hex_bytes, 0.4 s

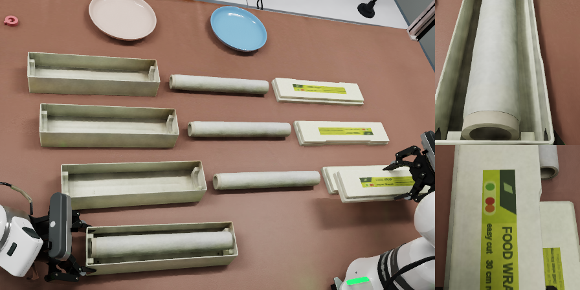R 752 784 492, -43 90 -6, -18 -2 98, 79. L 13 867 263, 75 64 12, 16 0 -99, 81. Camera 892, 27 80 53, 95 -32 0

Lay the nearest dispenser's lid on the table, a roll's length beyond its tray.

5C764F75880D7FD7EC8E87FD7FF7FD8008008008C9
